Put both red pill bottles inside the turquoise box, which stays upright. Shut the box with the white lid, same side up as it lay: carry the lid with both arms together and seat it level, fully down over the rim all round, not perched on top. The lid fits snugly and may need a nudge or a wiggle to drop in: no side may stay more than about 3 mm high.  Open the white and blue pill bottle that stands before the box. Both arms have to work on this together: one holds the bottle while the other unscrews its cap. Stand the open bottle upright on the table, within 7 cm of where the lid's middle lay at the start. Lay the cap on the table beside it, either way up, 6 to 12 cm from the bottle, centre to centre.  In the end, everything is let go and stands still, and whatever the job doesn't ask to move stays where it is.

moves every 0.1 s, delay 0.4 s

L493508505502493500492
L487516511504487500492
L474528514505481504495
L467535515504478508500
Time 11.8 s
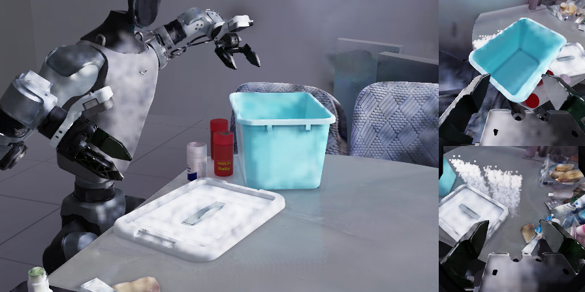C517 R464567446580559502501501400082e404563469 L517550593554558439426496432082e452538606

L462543507503479512500
L462547496502483514500
L477544477504491509500
L492538463506497504500
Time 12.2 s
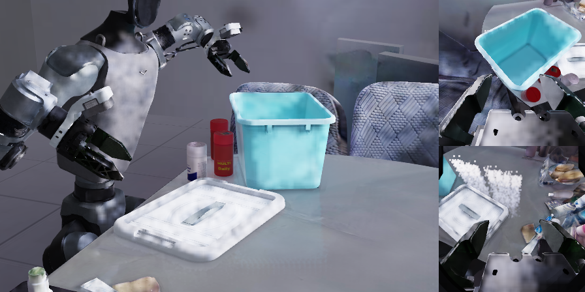C517 R464567446580559502501501400082e404563469 L511557598563561452441497419075e444542604

L502528463506502500500
L502523473505503500500
L501514486503502500500e497502497
L500507493e497496499
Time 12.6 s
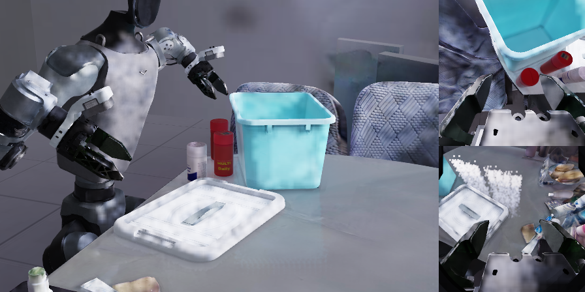C517 R464567446580559502501501400082e404563469 L501572597565569468460495408075e432549598

L500502497
L499501497
L498501498
L498501498
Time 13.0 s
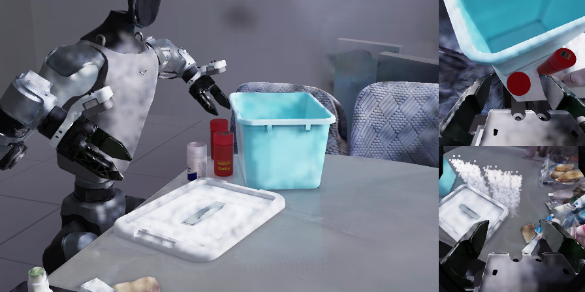C517 R464567446580559502501501400082e404563469 L502578589565570470459500409075e432555595

L498501498
L498501498
L498501498
L498501499
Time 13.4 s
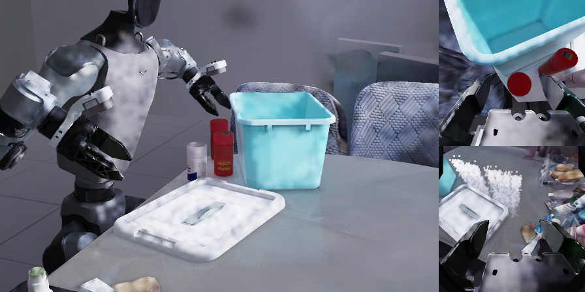C517 R464567446580559502501501400082e404563469 L502578589566569470459500409075e431554595

L498501499
L499501499
hold
L499501499
L499512498
L499524497
L499530498
L500531498
L500524499
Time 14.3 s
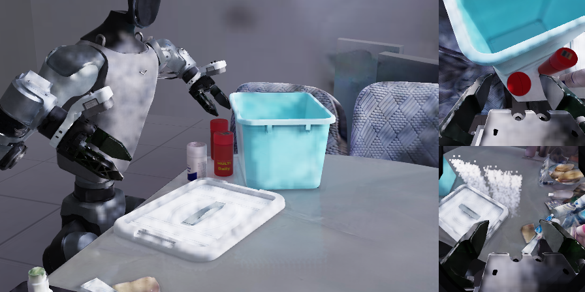C517 R464567446580559502501501400082e404563469 L502579588565570470458499409075e431555595

L500517498
L500509499501501500460e499497501
L501504500501501500460e499496502
L500502500501501500460
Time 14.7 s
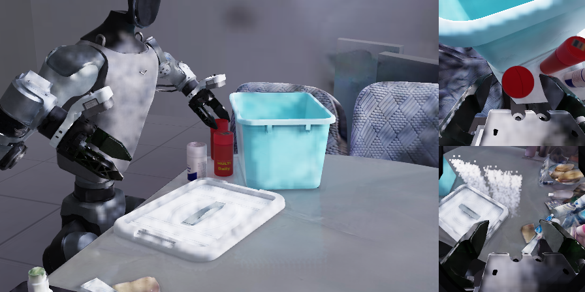C517 R464567446580559502501501400082e404563469 L502588587565570469458498409075e429557592

L500501499500500500460
L499501499500500500460
L499501499500500501460
L495488498497500501490
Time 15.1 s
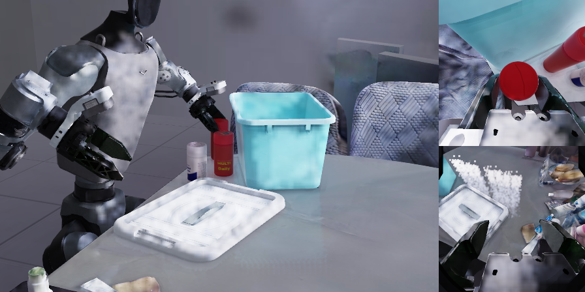C517 R464567446580559502501501400082e404563469 L502591587565570470458500409049e429558591

L491475498494500501490
L480459496485500500490
L473450494477501499490
L471446493473501497490
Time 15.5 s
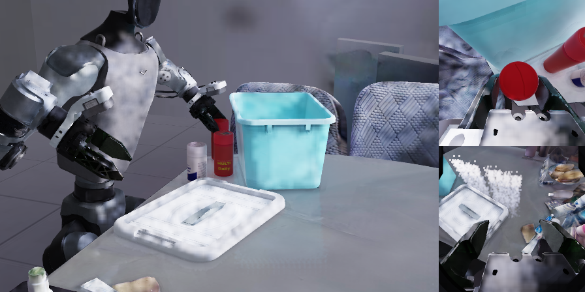C517 R464567446580559502501501400082e404563469 L502591588565570470458500409049e428557591

L473445493471502494490
L482442493473504489490
L490440493475505484490e494485497
L504440493481507479490
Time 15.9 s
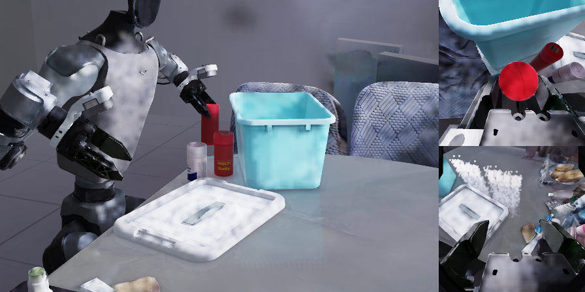C517 R464567446580559502501501400082e404563469 L495578587564564458459483410049e424551590

L513441493484507476490
L528447493490507472490
L538453494494504471490
L549471497500500475490
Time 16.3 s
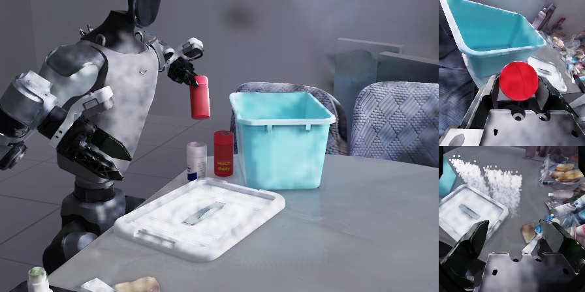C517 R464567446580559502501501400082e404563469 L489559584569540439451463421049e422547589

L556487500503496480490
L558508499506494489490
L558523499509492496490
L553534494511492503490
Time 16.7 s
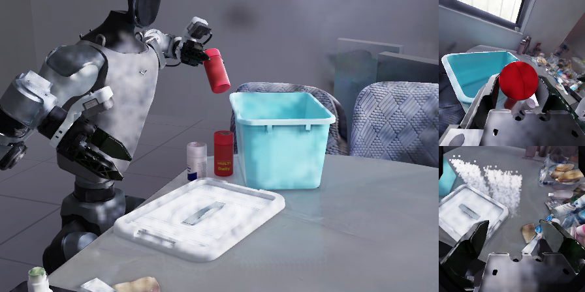C517 R464567446580559502501501400082e404563469 L500543582571510430434473429049e429550594

L550538488512494507490
L545542478513498513490
L541542472514502517490
L534545473515501522490
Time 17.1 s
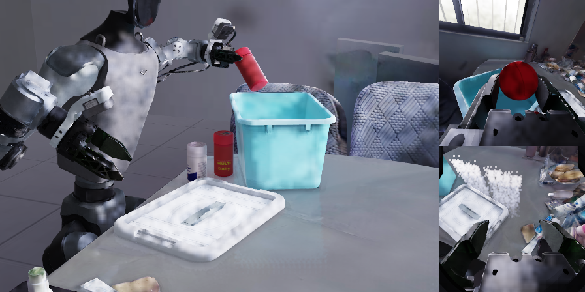C517 R464567446580559502501501400082e404563469 L519544580575504435435487425049e443556601

L528547479515498524490
L522547492516493523490
L518548501517490521490
L516549513518487517490
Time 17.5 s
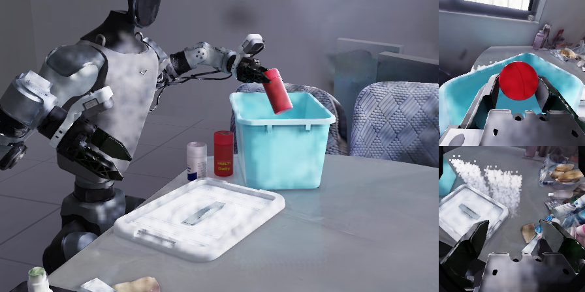C517 R464567446580559502501501400082e404563469 L536557572574526437437490423049e457554604

L514551518517486515490
L508543516512489510490
L505531510507493505490
L503518505503497502490
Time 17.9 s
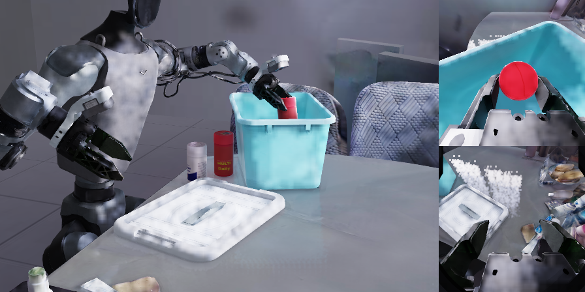C517 R464567446580559502501501400082e404563469 L544574569567557452446492416049e471547604

L505508502
L504501501501500498520
L504498501502500498520
L503497500501500498517
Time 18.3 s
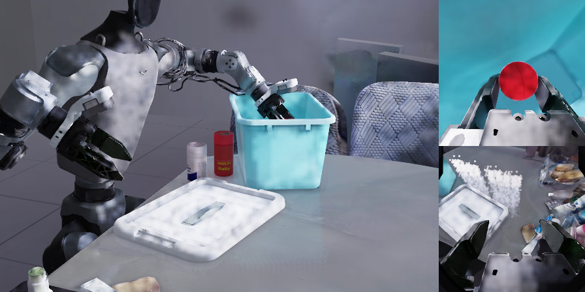C517 R464567446580559502501501400082e404563469 L546589573563571468457498410048e476546603

L504496500
L504494500
L504495500
L504495500
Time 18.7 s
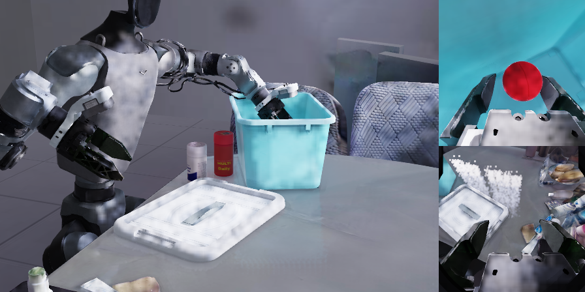C517 R464567446580559502501501400082e404563469 L546591574563572469457498410065e476547603

L504494500
L504494500
L504494500
L504495499
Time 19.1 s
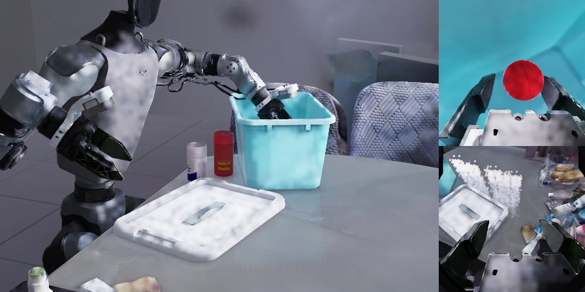C517 R464567446580559502501501400082e404563469 L546591574563572469458498409067e476547603

L504495499
L504495499
L503496499
L503496499
L503496499
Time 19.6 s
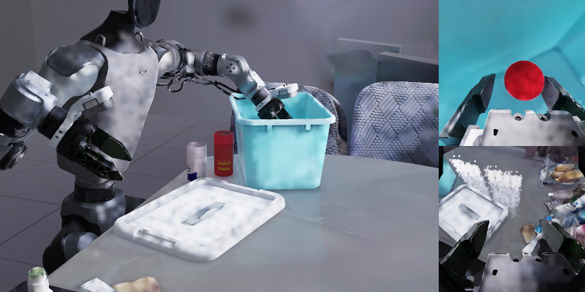C517 R464567446580559502501501400082e404563469 L546591574563571469458498409067e476547603

L503496499
L503496499
L503496499
L503496499
L503496499
L502497500
L501498500
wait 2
L501484498500501498500
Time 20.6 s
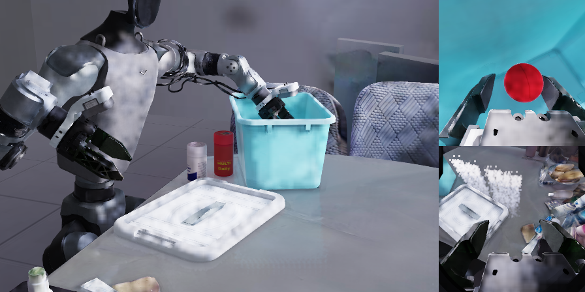C517 R464567446580559502501501400082e404563469 L547590574564571469458499409067e476547603

L502470497500502496500
L500456491497506488500
L500449485494509481500
L497449483494512476496
L497449483495513472500
L487459485495514473500
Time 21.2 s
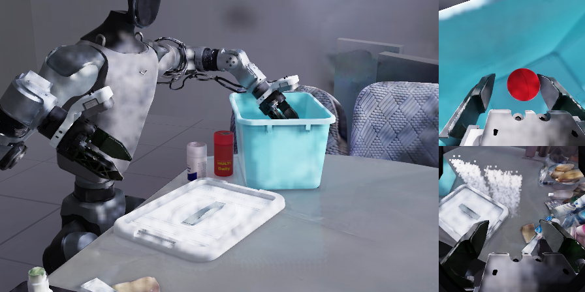C517 R464567446580559502501501400082e404563469 L547584574566569469457502410067e475545603

L480462485494515474500
L464467488495516477500
L451471489496517480500
L442478492497516486500
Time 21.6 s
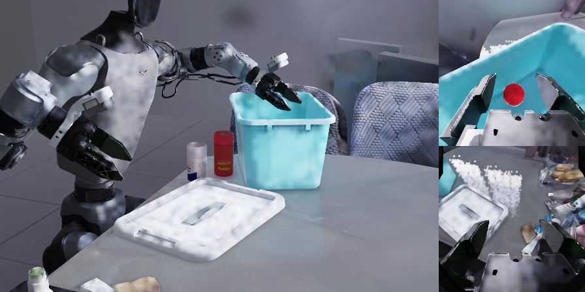C517 R464567446580559502501501400082e404563469 L546569569577547456447507416064e467549604

L439484494498515490500
L437492497499512496500
L436498499499510500500
L437506498501509504500
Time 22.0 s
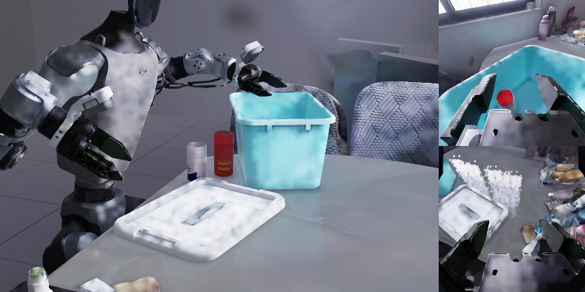C517 R464567446580559502501501400082e404563469 L533559567577523440436515424064e452556603

L438512499501508507500
L449528498502502512500
L459541496503498516500
L481554491504494518500e485499477
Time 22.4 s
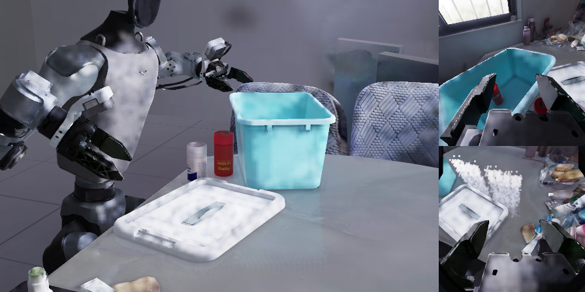C517 R464567446580559502501501400082e404563469 L511557567570518431429516432064e433556595

L499559489504491518500e496505489
L508548487503493513500
L508535488501495508500
L503519492500498505500
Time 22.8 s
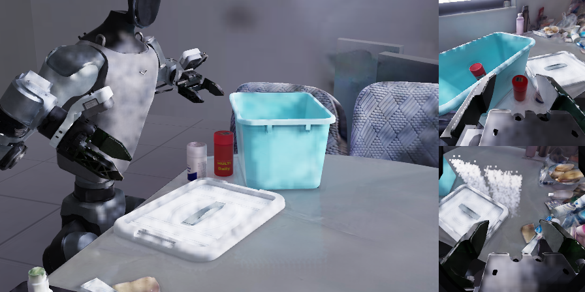C517 R464567446580559502501501400082e404563469 L495567568568529432428508431064e420555582

L499509495499499503500
L497504497
L497502498
L498502498
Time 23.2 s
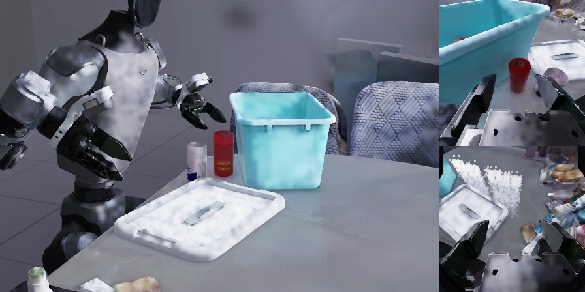C517 R464567446580559502501501400082e404563469 L498582565568540439432502426064e421558580

L498502498
L497501498
L497501497
L497501497
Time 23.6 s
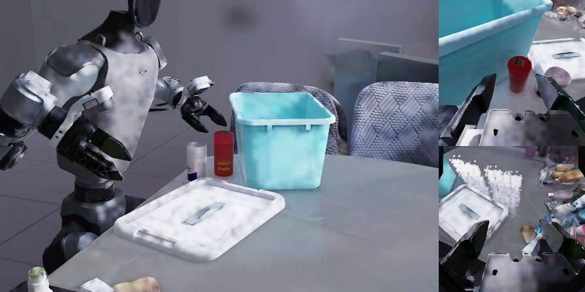C517 R464567446580559502501501400082e404563469 L498583564568541439433502426064e421559580

L497501497
L497501497
L497501497
L498501498
L498500499
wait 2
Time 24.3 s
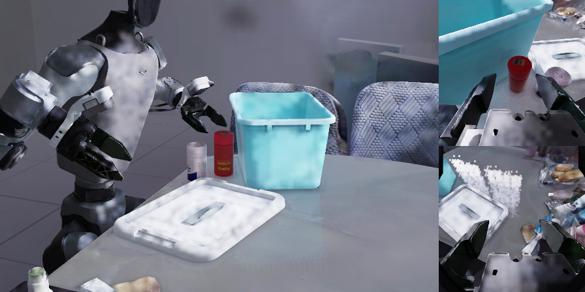C517 R464567446580559502501501400082e404563469 L498583564568541439433501426064e421559580

hold
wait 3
L507504493501500501500
L513508486503500503500
L516511482503500504500
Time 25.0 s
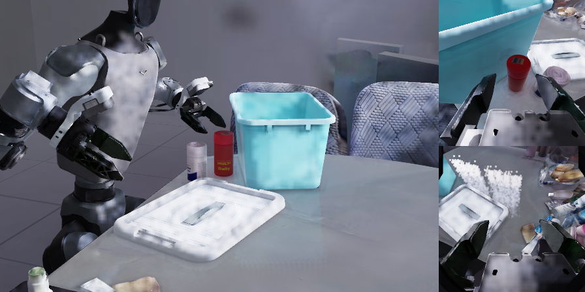C517 R464567446580559502501501400082e404563469 L497584564568542439433500426064e421559580

L515512483503500504500
L512510488
L508508491e510502511
L504505495500500501460e505498508
L502502497499500500460
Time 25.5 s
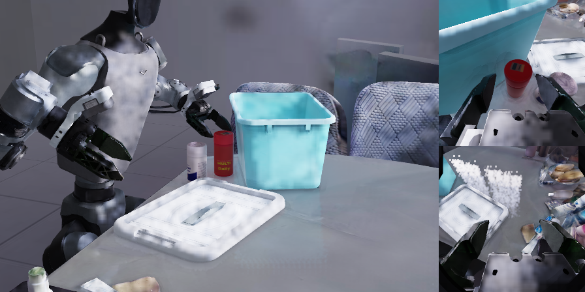C517 R464567446580559502501501400082e404563469 L501586560566544440433500426064e424561583

L501500499498499500460
L501500500499499500460
L501500500499500500460
L500500499499500500460
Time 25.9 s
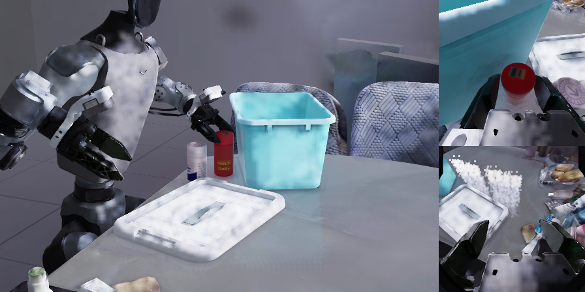C517 R464567446580559502501501400082e404563469 L504588557565547441433501426049e427563586

L492488505497501499490
L483475511496501498490
L477462524493503496490
L477453532491506493490
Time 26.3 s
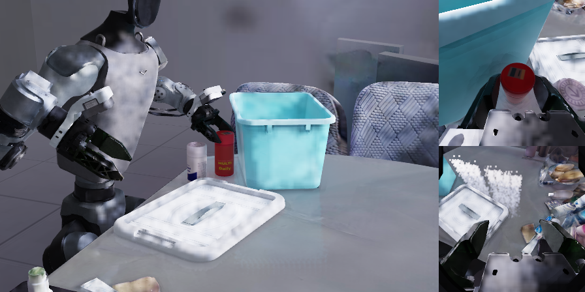C517 R464567446580559502501501400082e404563469 L504588557566547441433501426048e427562586

L479449538486509491490e493473506
L481447540483510489490e500478512
L487445524479512488490
L491444509477513487490
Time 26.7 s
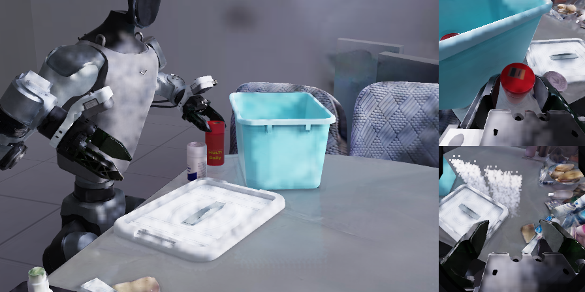C517 R464567446580559502501501400082e404563469 L497581563565544438432498427048e422555584

L498445486476514486490
L503448474476514486490
L511451461477514485490
L517454456478513485490
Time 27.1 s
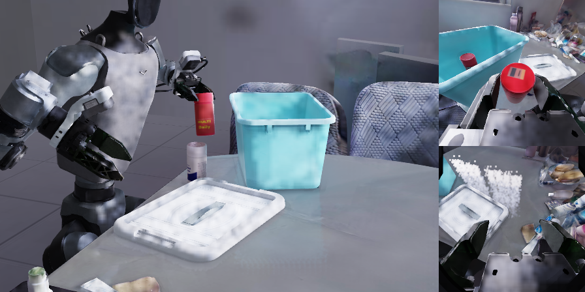C517 R464567446580559502501501400082e404563469 L491564572558523422421491439048e421548588

L532461462483508484490
L544469471489502484490
L556485490499494486490
L564500507506487489490
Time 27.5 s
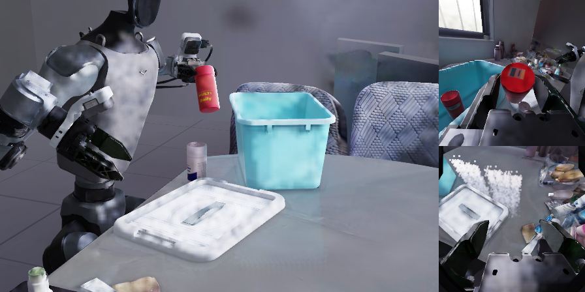C517 R464567446580559502501501400082e404563469 L492547562543492410410493457048e427551592

L568517514513484496490
L566525512516485500490
L561533503518489507490
L558538495518492511490
